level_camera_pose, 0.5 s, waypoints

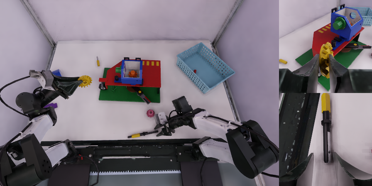R 99 808 203, -84 51 -21, -22 5 97, 34. L -267 588 373, 76 -13 64, 64 0 -76, 14. Camera 837, 1 88 47, 100 -1 0
R525702301416551479478505597034 L433647343576487564564500424014

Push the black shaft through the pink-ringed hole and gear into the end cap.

R525703303417553482480502598034 L433647343576487564564500424000
